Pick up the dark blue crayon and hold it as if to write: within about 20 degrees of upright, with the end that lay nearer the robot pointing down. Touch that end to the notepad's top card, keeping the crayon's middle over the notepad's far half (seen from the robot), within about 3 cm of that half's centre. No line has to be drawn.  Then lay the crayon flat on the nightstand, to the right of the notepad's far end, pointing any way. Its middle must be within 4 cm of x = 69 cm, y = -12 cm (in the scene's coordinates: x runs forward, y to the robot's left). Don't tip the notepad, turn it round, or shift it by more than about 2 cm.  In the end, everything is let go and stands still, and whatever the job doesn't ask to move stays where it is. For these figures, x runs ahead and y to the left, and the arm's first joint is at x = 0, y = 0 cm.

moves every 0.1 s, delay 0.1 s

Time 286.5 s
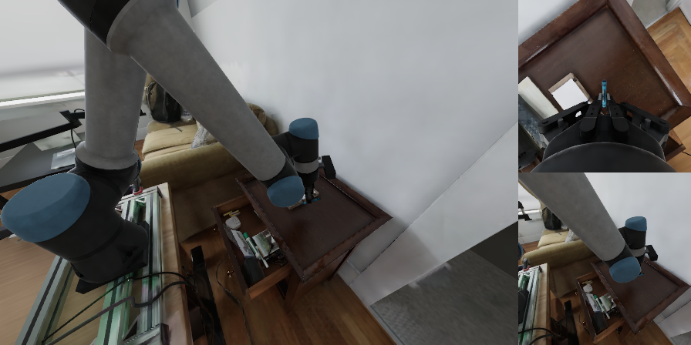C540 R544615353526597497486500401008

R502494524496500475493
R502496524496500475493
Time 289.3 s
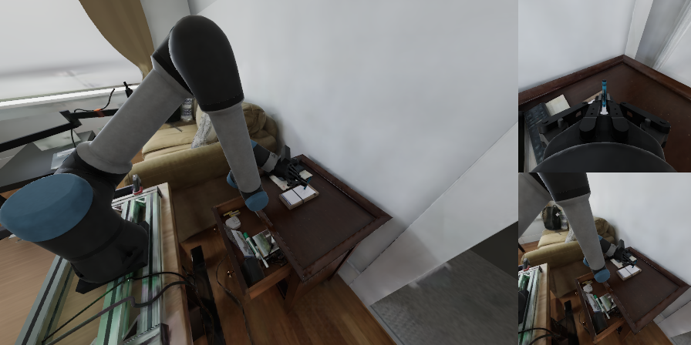C540 R545615375582556489486500401008

R502499506
R502499506500500498493
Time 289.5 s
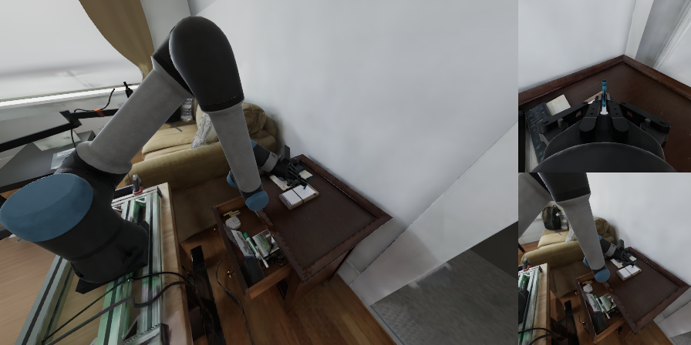C540 R545615375582556489486500401008

R502499506
R502499505
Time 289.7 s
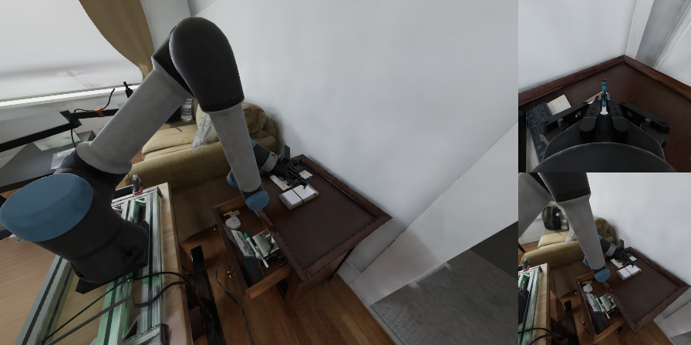C540 R545616376582556489486500401008

R502499504
R501499503
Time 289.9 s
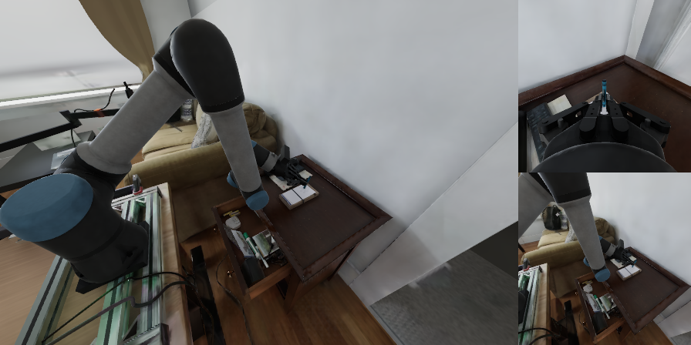C540 R545616376583555489486500401008

R501499503
R501499502
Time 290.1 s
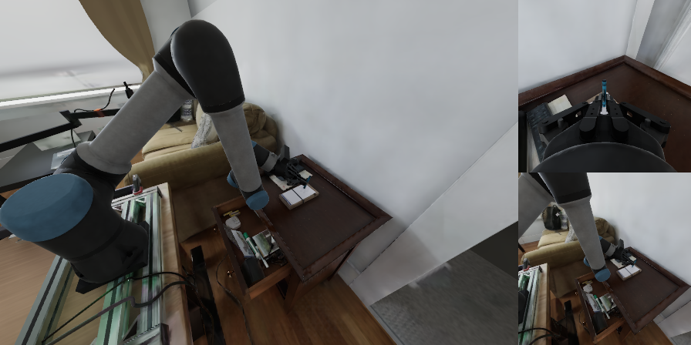C540 R545616377583555489486500401008

R501499502
hold
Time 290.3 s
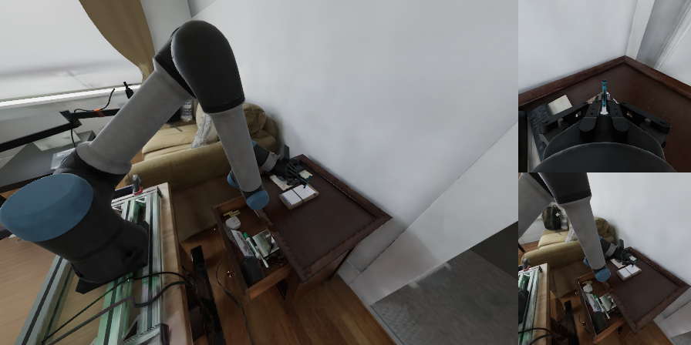C540 R545616377583554489486500401008

hold
hold
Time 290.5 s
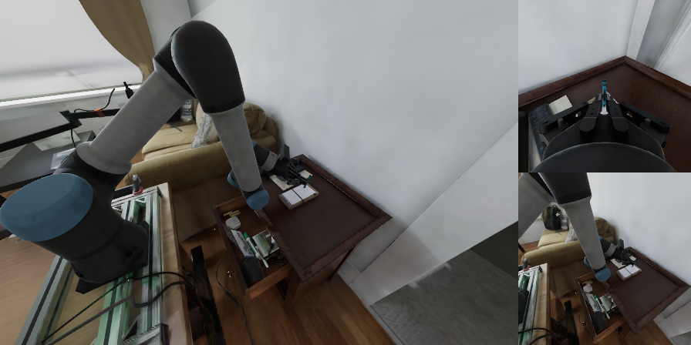C540 R546616377583554489486500401008

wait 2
R500501499
R500502499
R500502499
R500503499
R500503499
R500503500
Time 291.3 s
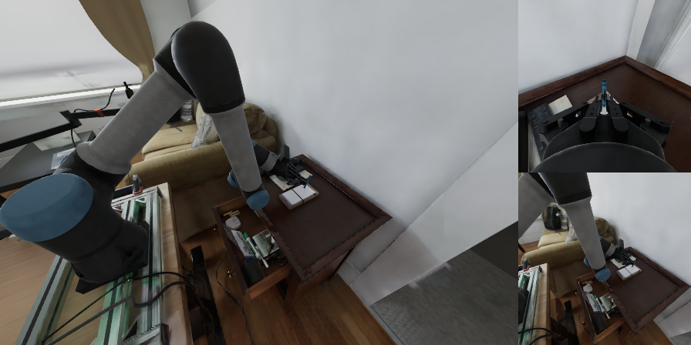C540 R546616377583554489486500401008

R500503500
R501503500
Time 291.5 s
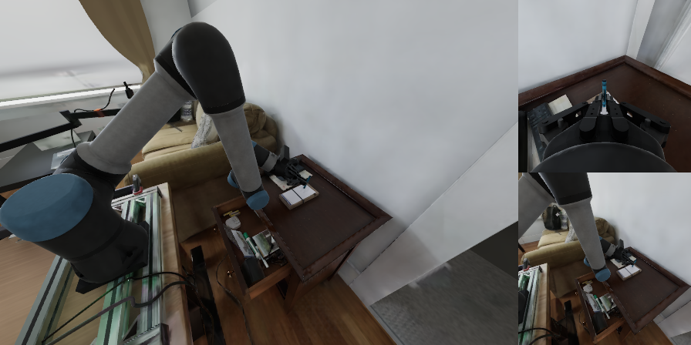C540 R545616377583555489486500401008

R501503500
R501503500
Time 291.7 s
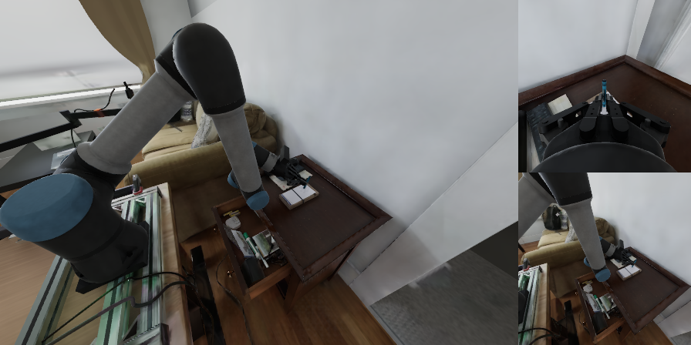C540 R545617377583555489486500401008

R500503500
R500503500
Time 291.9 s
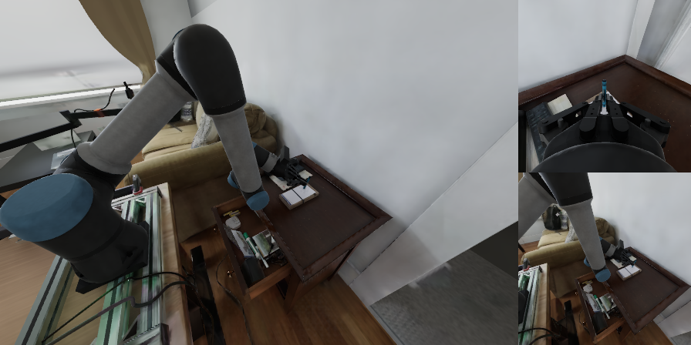C540 R546617377583555489486500401008

R500503500
R501503500
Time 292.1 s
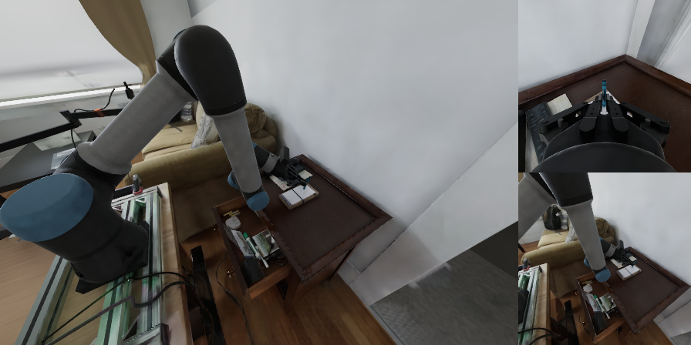C540 R545617377583555488486500401008

R501502500
R501503500
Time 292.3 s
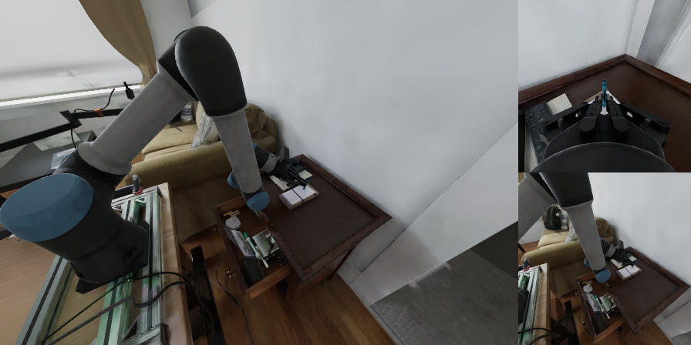C540 R545618377583555488486500401008

R500503500
R500503500
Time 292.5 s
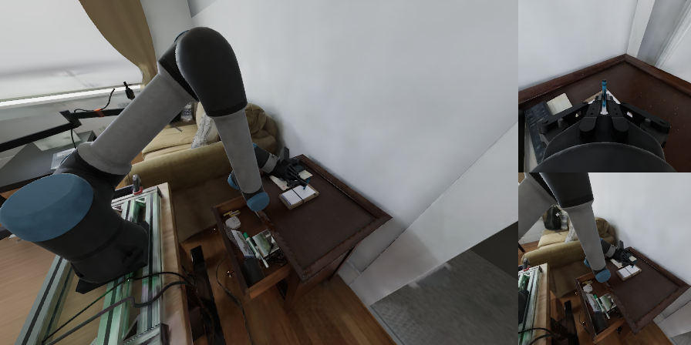C540 R545618377583555489486500401008

R500503500
R501503500
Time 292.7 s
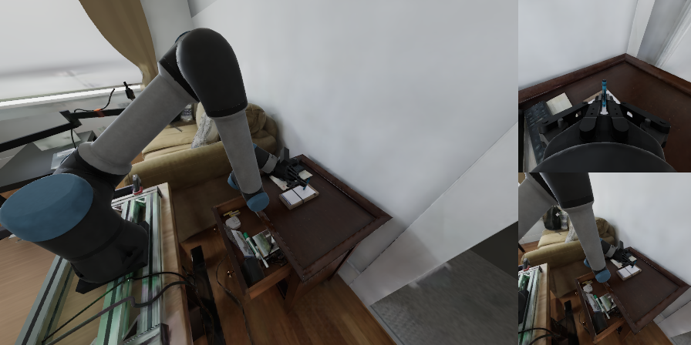C540 R545618377583555489486500401008

R500500500
hold
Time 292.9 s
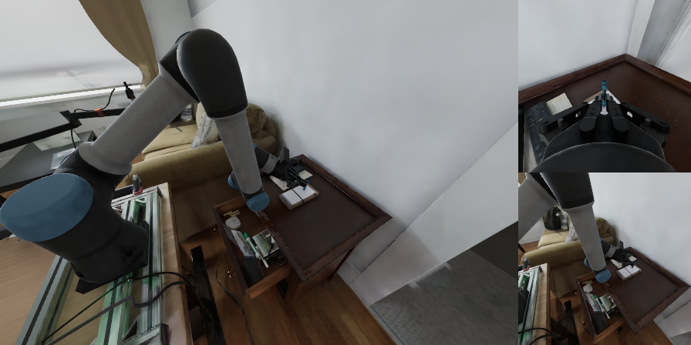C540 R546618377583554489486500401008

R499499500
hold
R502495497500500502493
R505492493500500503493
R509490490501501507493
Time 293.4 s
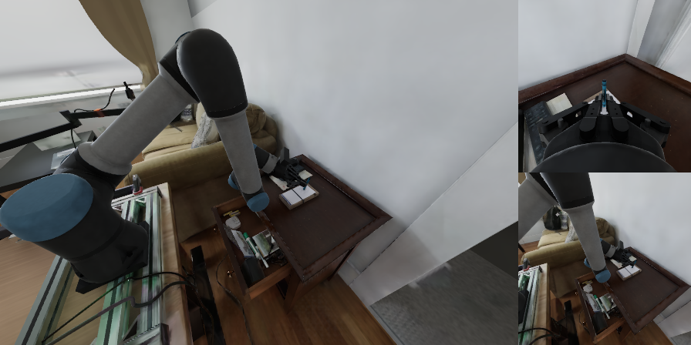C540 R546618377583555489486500401008

R511490486502501511493
R513491484504501516493
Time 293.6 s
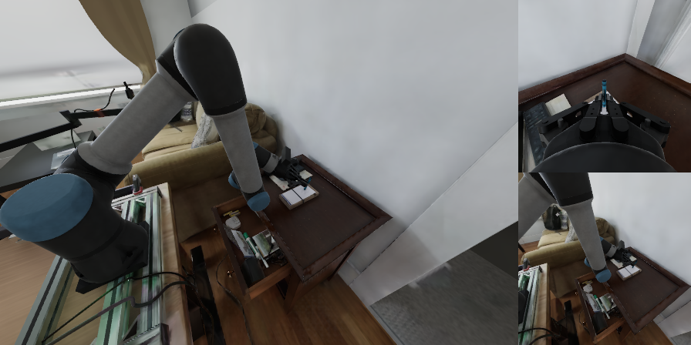C540 R547617376582557488486500401008

R514493483505502521493
R514495482506502525493
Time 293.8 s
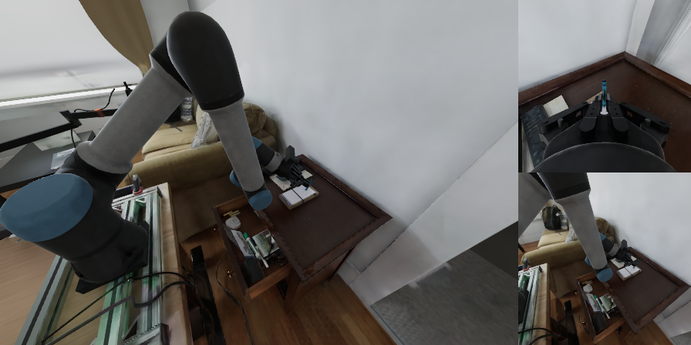C540 R548617374578562489486500401008

R514496482506502528493
R513497482506502529493
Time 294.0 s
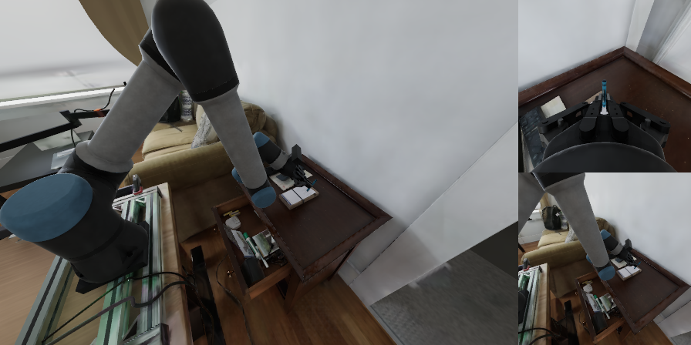C540 R550616372571569490485501401008

R514498482506503530493
R514498482507503530493
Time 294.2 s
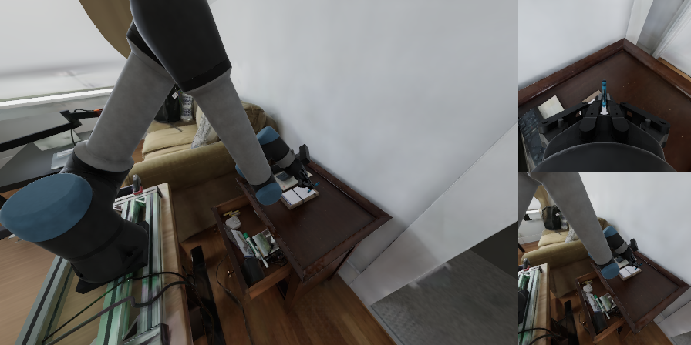C540 R552617370559580491484501401008

R514498482507503530493
R514499482507503530493
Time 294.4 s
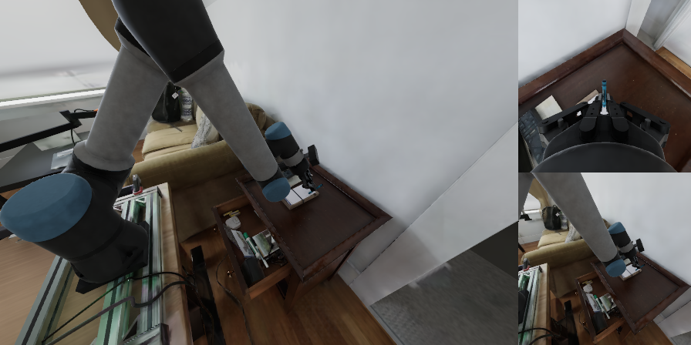C540 R554617368548587493482501402008

R515499482507503530493
R515500482507503530493
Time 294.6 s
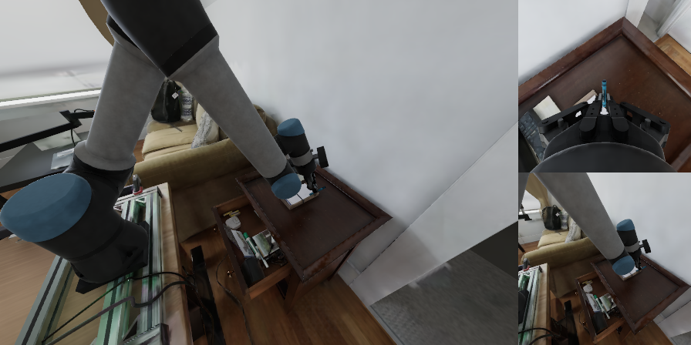C540 R555618366540592494481502402008

R515501482507503530493
R514502483507502530493
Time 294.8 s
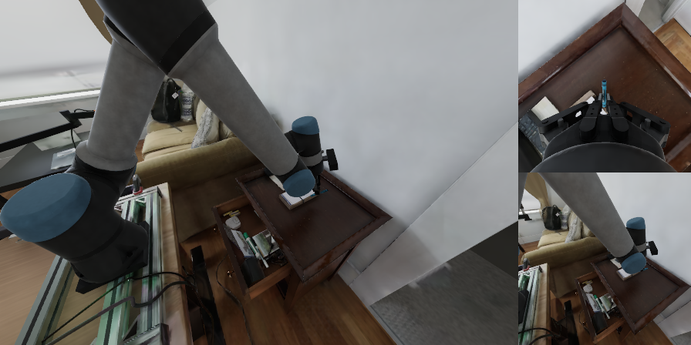C540 R557618363524597497479502402008

R514503483507502531493
R513506484507502531493
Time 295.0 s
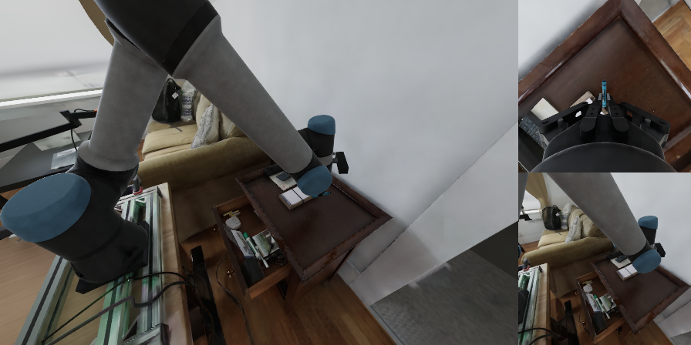C540 R559619361512599499478502402008

R512507484506502530493
R509506488505502523493
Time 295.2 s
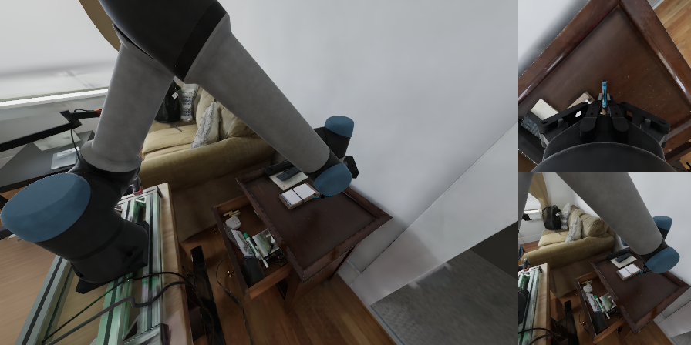C540 R560620360499600502477502403008

R508506489504502521493
R508507490504502520493
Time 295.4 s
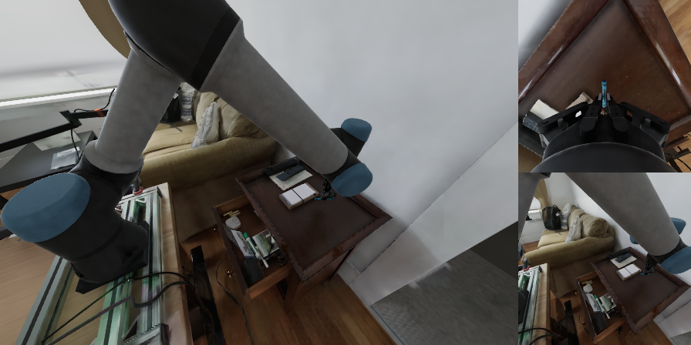C540 R561620358489599504476501403008

R507508490504502518493
R507509491504501516493
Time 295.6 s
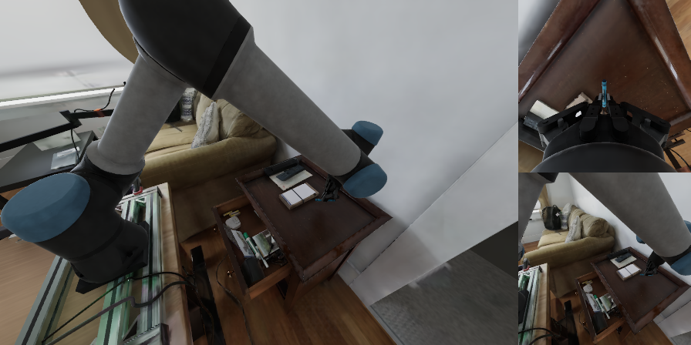C540 R562621357483598505475501403008

R507509492503501514493
R506509493503501512493
